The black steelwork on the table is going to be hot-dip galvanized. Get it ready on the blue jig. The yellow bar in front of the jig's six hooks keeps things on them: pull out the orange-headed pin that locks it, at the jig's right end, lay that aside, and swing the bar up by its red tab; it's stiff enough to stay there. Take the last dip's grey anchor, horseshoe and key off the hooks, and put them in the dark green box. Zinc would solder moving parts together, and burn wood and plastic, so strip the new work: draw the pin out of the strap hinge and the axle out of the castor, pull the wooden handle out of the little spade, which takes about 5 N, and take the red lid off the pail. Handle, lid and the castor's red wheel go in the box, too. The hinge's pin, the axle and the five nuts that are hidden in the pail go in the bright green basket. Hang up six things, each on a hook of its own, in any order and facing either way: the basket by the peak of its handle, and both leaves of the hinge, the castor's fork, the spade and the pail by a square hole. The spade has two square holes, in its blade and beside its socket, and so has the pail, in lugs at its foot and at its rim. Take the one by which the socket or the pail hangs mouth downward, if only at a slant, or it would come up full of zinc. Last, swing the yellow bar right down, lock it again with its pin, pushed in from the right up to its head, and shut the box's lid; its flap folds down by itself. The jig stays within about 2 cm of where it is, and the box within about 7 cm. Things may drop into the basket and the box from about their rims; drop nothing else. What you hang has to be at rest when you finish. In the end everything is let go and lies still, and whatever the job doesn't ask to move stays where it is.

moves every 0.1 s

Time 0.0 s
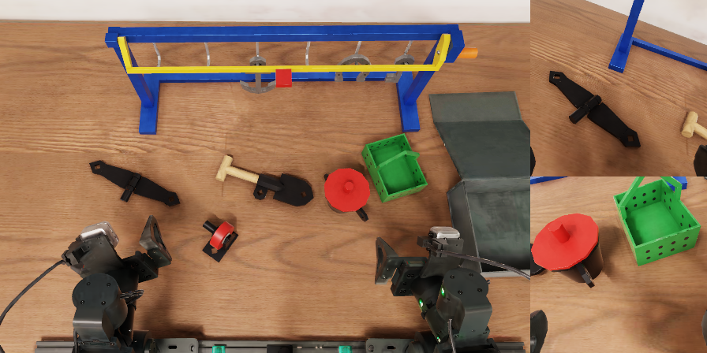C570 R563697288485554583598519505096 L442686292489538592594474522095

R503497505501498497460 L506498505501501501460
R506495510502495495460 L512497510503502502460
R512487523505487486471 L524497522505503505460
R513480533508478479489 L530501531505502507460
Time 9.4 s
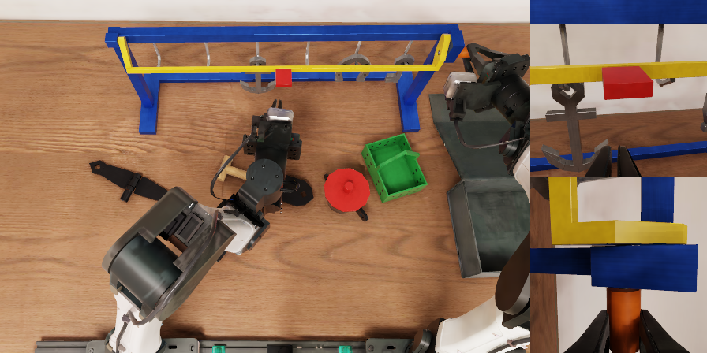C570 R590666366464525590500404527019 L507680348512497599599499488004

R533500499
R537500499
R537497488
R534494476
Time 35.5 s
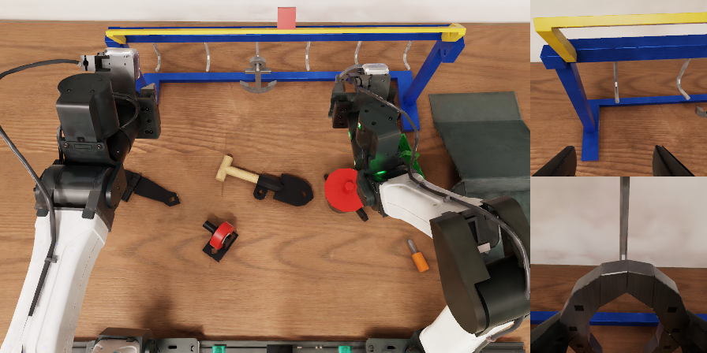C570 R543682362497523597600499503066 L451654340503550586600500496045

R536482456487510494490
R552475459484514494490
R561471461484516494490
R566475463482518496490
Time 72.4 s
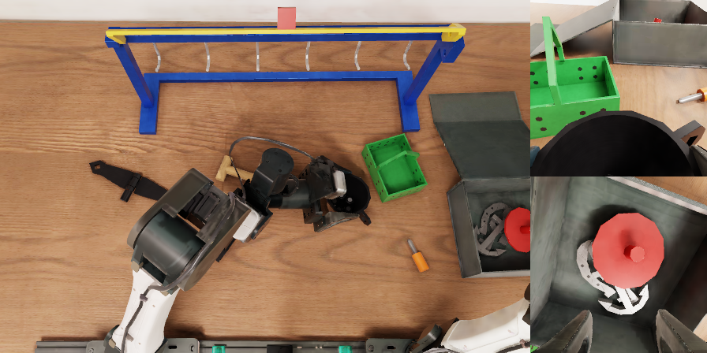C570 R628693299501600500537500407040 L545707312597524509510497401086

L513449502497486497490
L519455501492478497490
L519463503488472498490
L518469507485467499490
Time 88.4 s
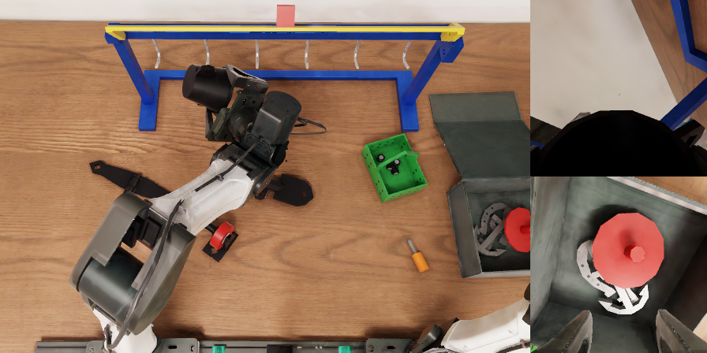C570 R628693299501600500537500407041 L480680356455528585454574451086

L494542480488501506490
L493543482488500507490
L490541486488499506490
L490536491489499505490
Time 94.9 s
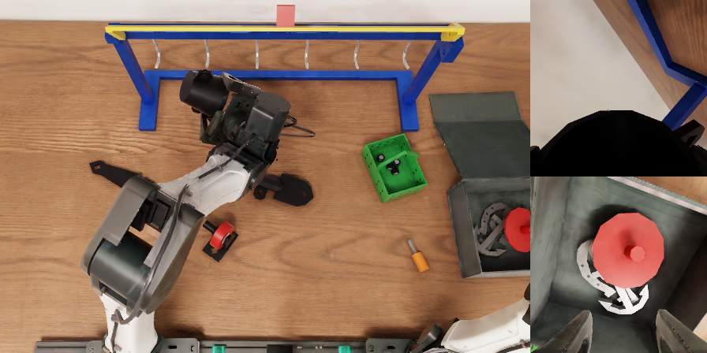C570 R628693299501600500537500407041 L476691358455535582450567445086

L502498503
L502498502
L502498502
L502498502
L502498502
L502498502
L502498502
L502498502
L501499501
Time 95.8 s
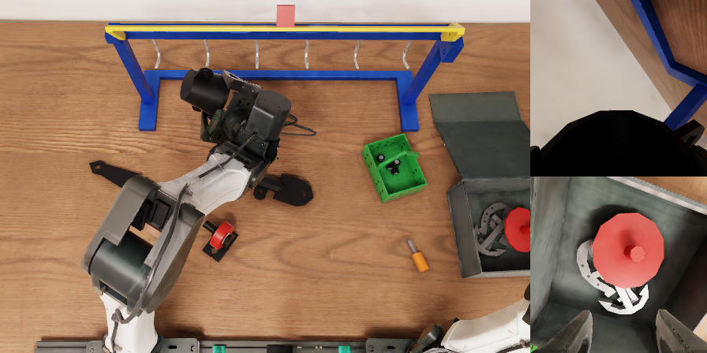C570 R628693299501600500537500407041 L477690359455534583450567445086

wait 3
L500501501
L500501503
L500501504
L500501505
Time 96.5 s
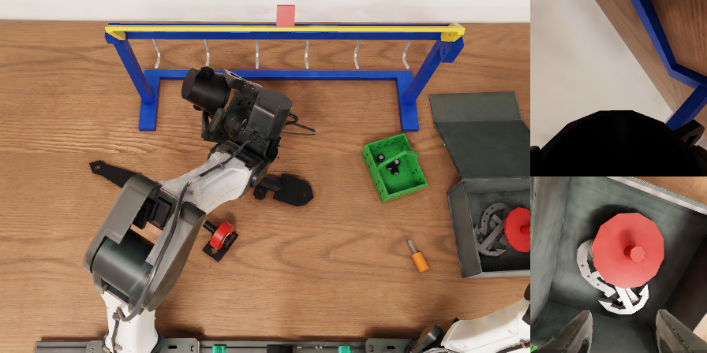C570 R628693299501600500537500407041 L477691360456535583450567445086

L499500503
L498500502
L498500501
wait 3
L499501502
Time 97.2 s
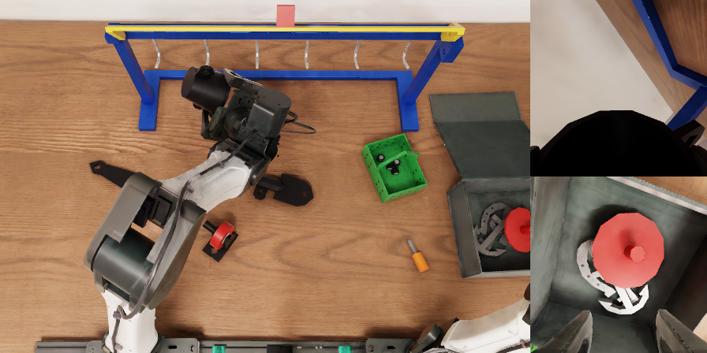C570 R628693299501600500537500407041 L477691360456534583450567445086

L499501503
L499502505
L499502506
L499503507
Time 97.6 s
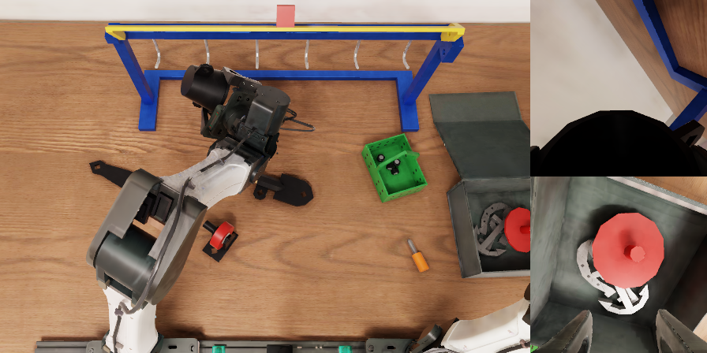C570 R628693299501600500537500407041 L477692362455534583450567445086

L500503507
L500503507
L500504507
L500503506
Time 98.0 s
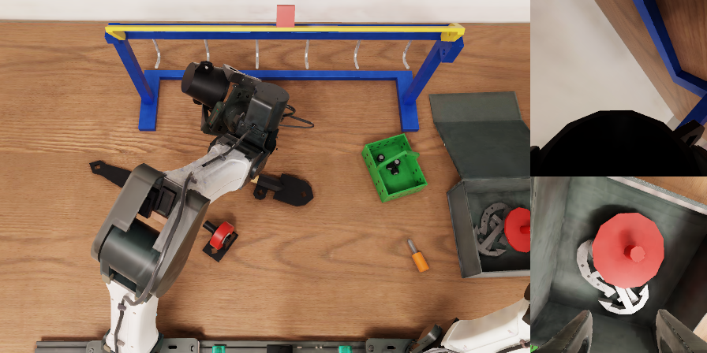C570 R628693299501600500537500407041 L477693364455534583450567445086

L500503506
L500504506
L500504506
L500504507
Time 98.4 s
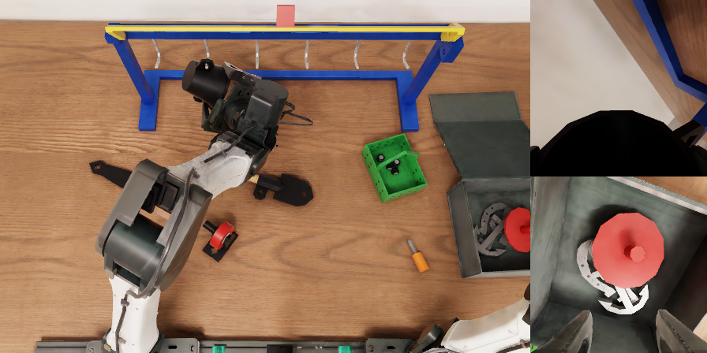C570 R628693299501600500537500407041 L477694366455534583450567445086

L500504507
L500504507
L500504506
L500504506
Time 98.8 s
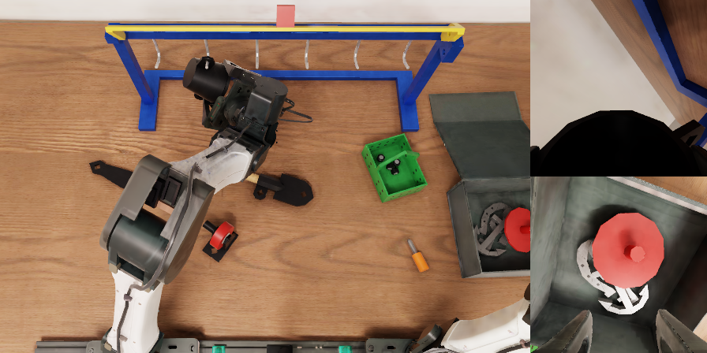C570 R628693299501600500537500407041 L477695369455534583450567445086

L500503504
L500502503
hold
hold
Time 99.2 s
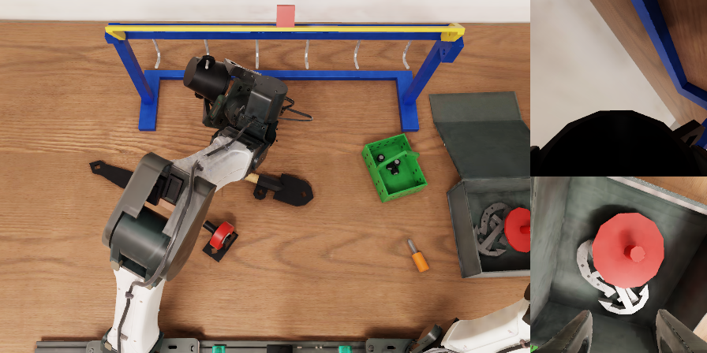C570 R628693299501600500537500407041 L477696369455535583450567445086

hold
hold
L500500500500500500514
L500500500500500500511
L500500500500500500509
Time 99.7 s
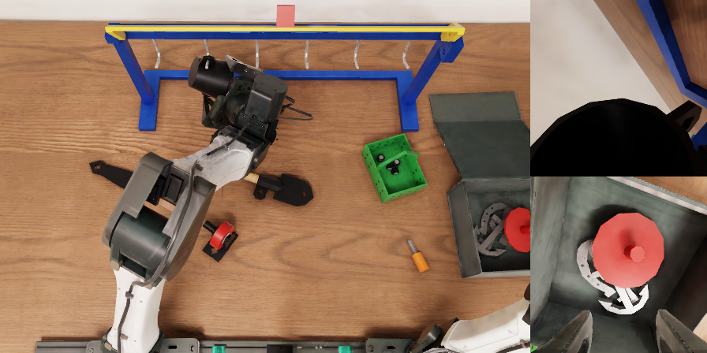C570 R628693299501600500537500407041 L477695370456534583450568446095

L499502498
L498505497
L498505497
L502502492
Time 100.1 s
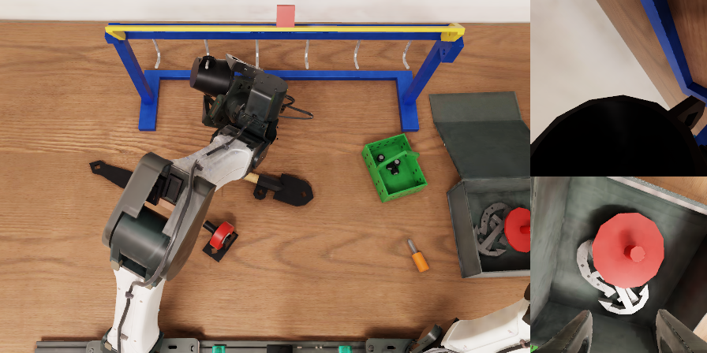C570 R628693299501600500537500407041 L477695370456534583451568446095

L507500486
L514493474498501500500
L518486462
L531488450491506493493
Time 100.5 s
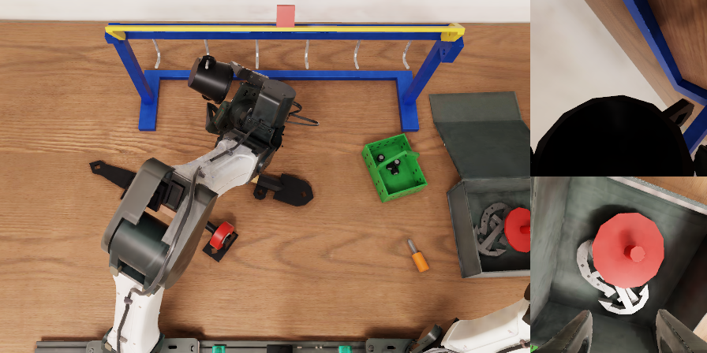C570 R628693299501600500537500407041 L481695364456538582448563443094

L537495444483510488493
L542505443475510481500
L548511445471509476500
L555510449469504473500
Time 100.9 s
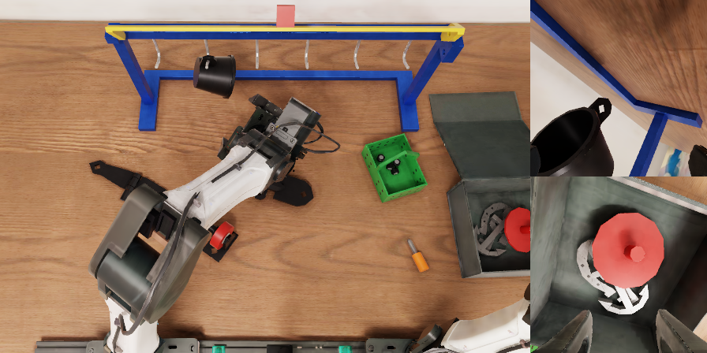C570 R628693299500600500537500407041 L490698345465566566445543428089

L559506450468500472500
L560508449467494475500
L558520446463490480500
L552529446463487485500
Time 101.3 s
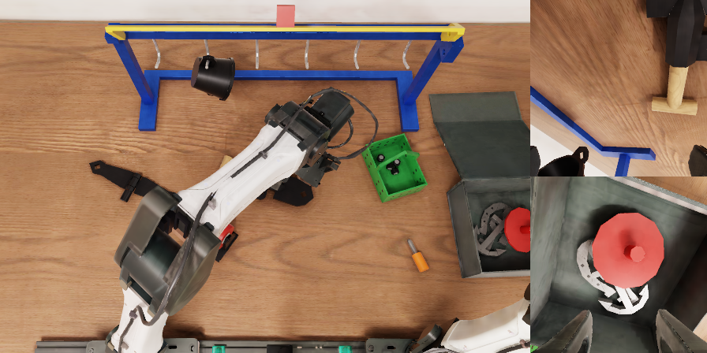C570 R628693299501600500537500407041 L502696332475588540453525416089

L548528449465485488500
L532529465476487491500
L519533478486490493500
L507529485491493496500
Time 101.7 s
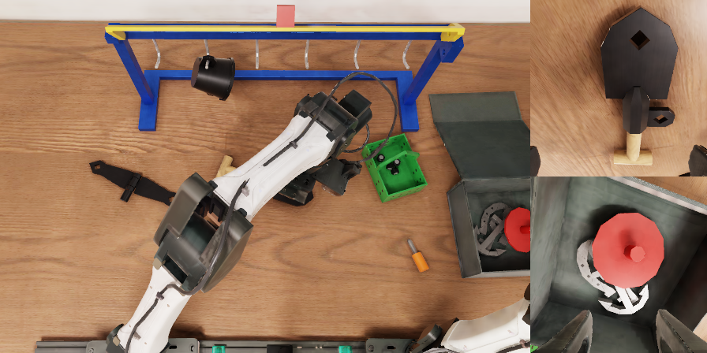C570 R628693299500600500537500407041 L513705323481597514465506406089

L501525486493496499500
L496522484493498501500
L495519484493498502500
L495516484493499502500
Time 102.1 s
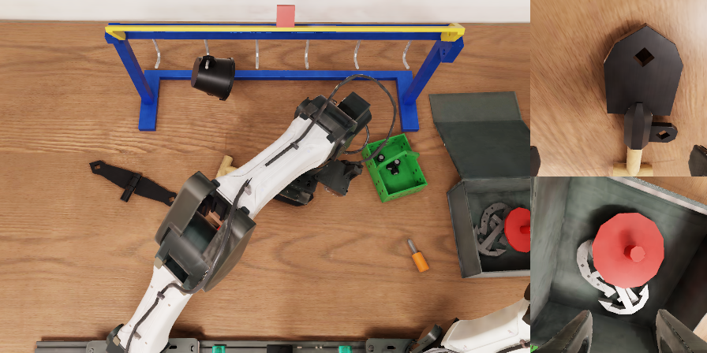C570 R628693299500600500537500407041 L514707323483598513467506406089

L496514485494499502500
L496514485494499502500
L496514485494499502500
L495513485494499502500
L495513485494499503500
L496513486494499502500
L496512486494499502500
L496512486494499502500
L496512486494499502500
L496512486494499502500
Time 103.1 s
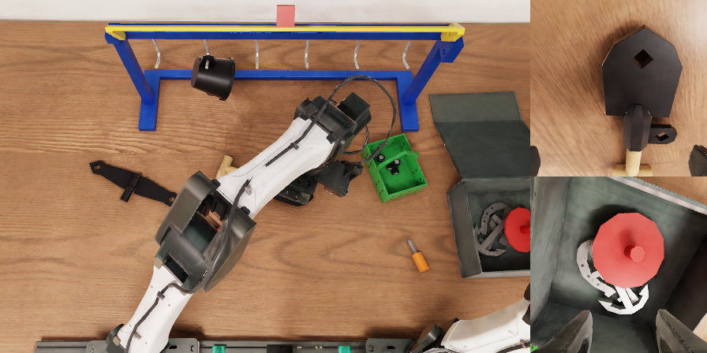C570 R628693299500600500537500407041 L514708323483598512467506406089

L496512486494499502500
L496511487495499502500
L497508491497499502500
L498504495
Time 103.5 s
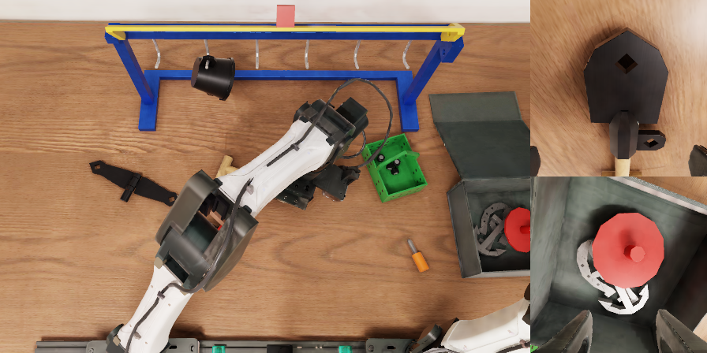C570 R628693299500600500537500407041 L513710321482598509468502405089

L499503497
L499502497
L499502497
L499503497
L499502498
L499503497
L499503497
L499502498
L499502497
L499502498
L499502498
L499502498
L499502498
L499502498
R492501500500497499500 L498506498
R485501499500494497500 L498511498
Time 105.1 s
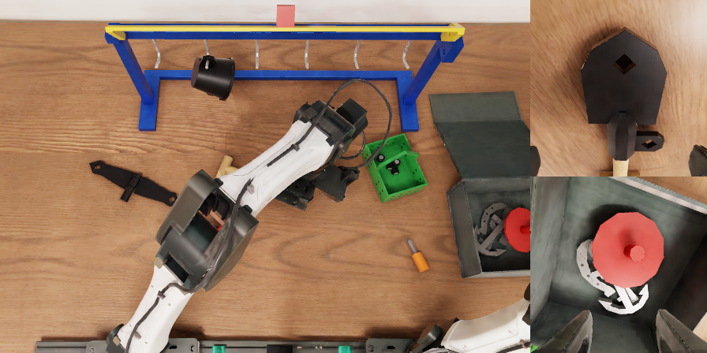C570 R628693299500600500537500407041 L513710320481598508468502405089

R466502494500486494500 L497520497499501500500
R452501493501479490500 L497527499
R439500489501472487500 L496528497
R435501487502469485500 L496526497498502501500
